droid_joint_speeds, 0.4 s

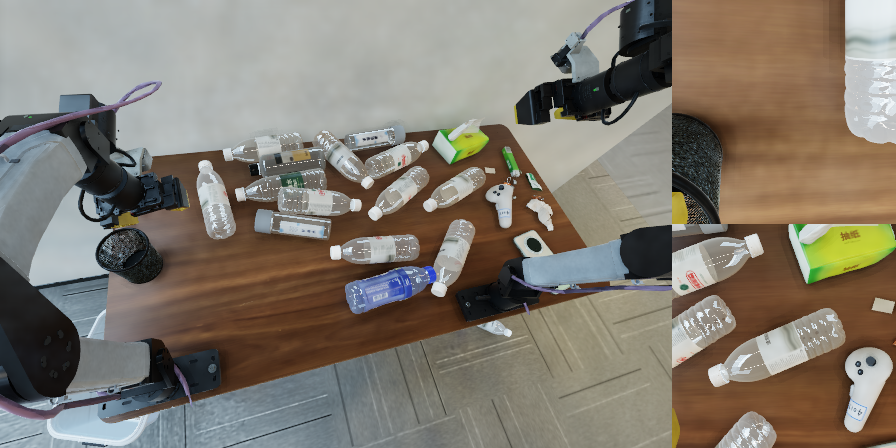R joints -13 77 98 -83 -7 -11, 276 -408 322, 48 1 -88, 0 -100 -1, 94. L joints 0 86 68 -64 9 -6, 288 337 142, 14 -16 -98, 7 -98 17, 81. Camera -69 145 687, 43 -23 -87, -24 -96 13

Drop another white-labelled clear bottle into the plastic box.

[0.00, 0.00, 0.00, 0.00, 0.00, 0.00, 0.00, -0.31, 0.16, -0.02, 0.23, -0.02, -0.35, 0.11]
